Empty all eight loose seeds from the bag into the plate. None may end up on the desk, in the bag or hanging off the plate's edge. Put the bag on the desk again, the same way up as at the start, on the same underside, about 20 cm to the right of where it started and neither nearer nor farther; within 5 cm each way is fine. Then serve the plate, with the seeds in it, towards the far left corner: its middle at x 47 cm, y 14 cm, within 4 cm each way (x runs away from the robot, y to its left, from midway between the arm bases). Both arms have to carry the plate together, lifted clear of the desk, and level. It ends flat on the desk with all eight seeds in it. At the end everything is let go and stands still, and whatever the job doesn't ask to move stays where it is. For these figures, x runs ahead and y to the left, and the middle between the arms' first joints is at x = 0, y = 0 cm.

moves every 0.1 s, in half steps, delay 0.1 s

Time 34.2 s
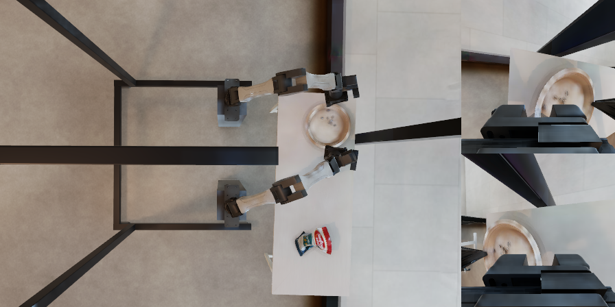C589 R626990259531587538499540408011 L627990309530588464504461408011

R518512511 L515506505496504493490
R518512511500502494490 L517506503496504493490
R517514509 L514508503496502493490
R515514510 L513508502496502493490
R514512509 L510506502495502494490
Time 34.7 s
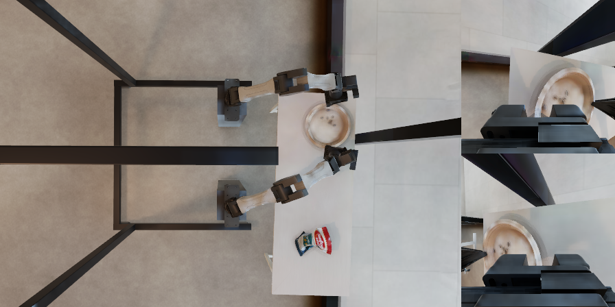C589 R627992259532587538499540408011 L628993309530588464503461408011

R511508509 L507506502494502497490
R508508509 L504506502494502497490
R508506509 L506502500494502497490
R510504507 L507500502496502496490
R510504507 L507500502496502496490
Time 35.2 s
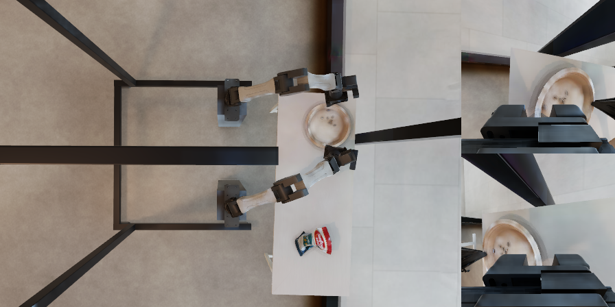C589 R627993259532587538499540408011 L628994309530588464502461408011

R510504507 L507500502496502496490
R508502506 L506500500496502496490
R505502506 L503500497
L502500496
L499500496
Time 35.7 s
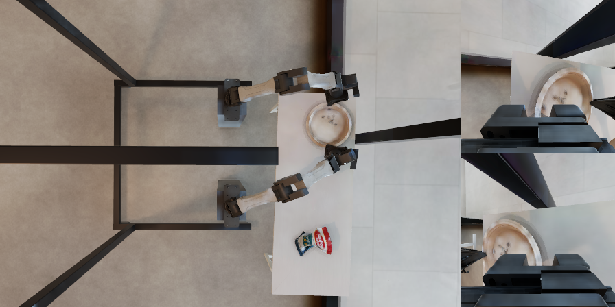C589 R628993260533587538499540408011 L629993310532587462501460408011

L497502497
L497502497
L497502497
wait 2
L496502498
R500496497500500500514 L497498500499500501514
R499492496500500500512 L496494501499500501512
R499488493500500500520 L497488503499500501520
R499480493501498501505 L497486508501498501505
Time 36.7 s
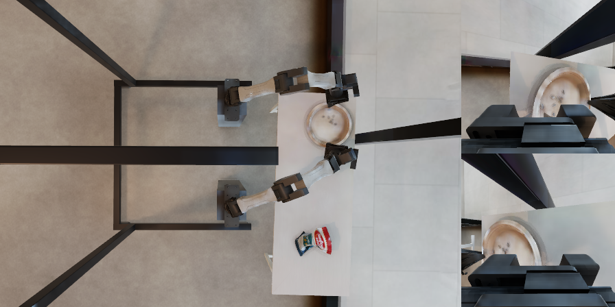C589 R628994260534587536499539408027 L629993310532586460500458409027

R498474491503498500514 L501480513503498500514
R498466489503498500508 L505472517504496499508
R498454483503498500514 L508458523504496499514
R498440477503498500508 L512444530504496496508
R501414472506498497505 L521422540506496492500
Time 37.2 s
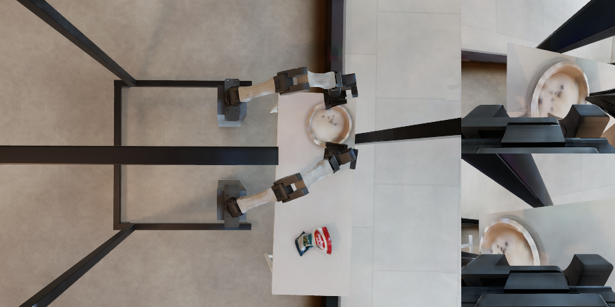C589 R627994259532588535498537407048 L626993309527587458501456410048

R507386472507498493500 L525404545508494488500
R513364469509498489500 L527392546508496485500
R518350472510498485500 L524382543508496485500
R516364479512496483500 L525386536508496482500
R510386485512496486500 L527396532509496478500
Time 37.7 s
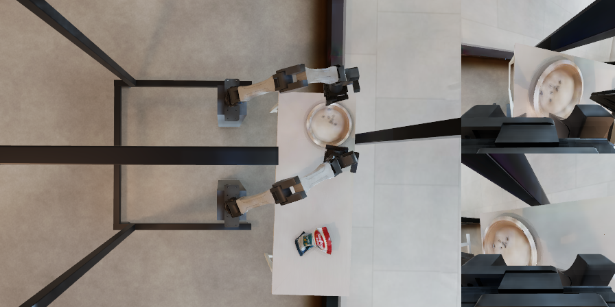C589 R625985254529590532496535406050 L624984314523588458503456410051

R505414490510496490500 L523416525509496481500
R502432490510496493500 L519432521508496485500
R503436492510496493500 L518442519506496486500
R503436492510496493500 L518442519506494486500
R503436492510496493500 L519444521506494486500
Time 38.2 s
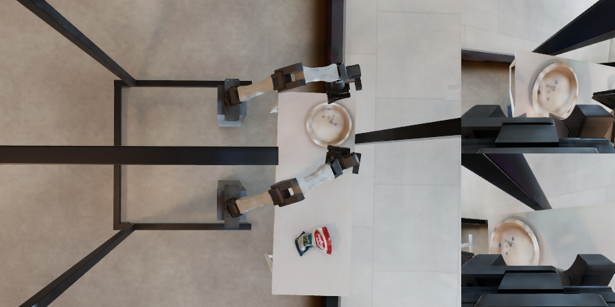C589 R626980254531589533497535407050 L625980315525587458501456410051

R505436493510496493500 L519444521508494488500
R507440496509498492500 L518448519508494488500
R506452500507498493500 L514462512507496490500
R501472504504498496500 L505484506504496496500
R496494504 L501504504
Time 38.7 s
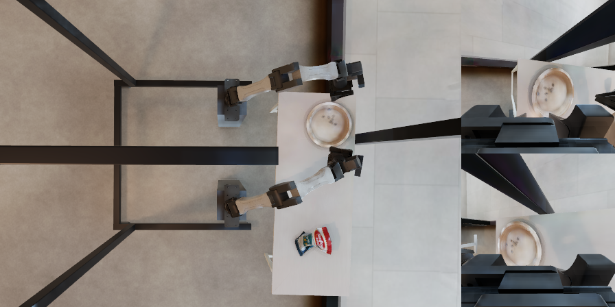C589 R627972253534587536499539408050 L628971317532586460499458409051

R496506501 L499514501
R494510500 L497514500
R497508500 L497512500
R497508500 L497512500
R499508499 L496512498
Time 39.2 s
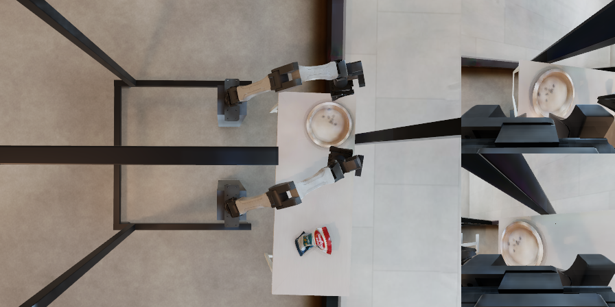C589 R627971253534586537500540408050 L628971318533586462500459409051

R499508499 L496512498
R499508499 L496512498
R499508499 L496512498
R499508499 L496512498
R499508499 L496512498
R499508499 L496512498
R499506499 L496512498
R499508499 L496510498
R499508499 L496510498
R499506499 L496508498
R500506497 L496506498
R500506497 L496502498
R499506499
R499506499
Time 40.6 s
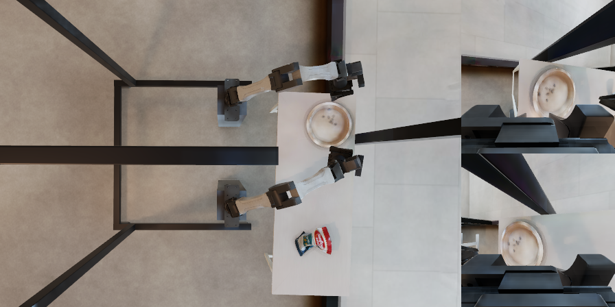C589 R627971253534586537500540408050 L628972317532587461501459409051

done
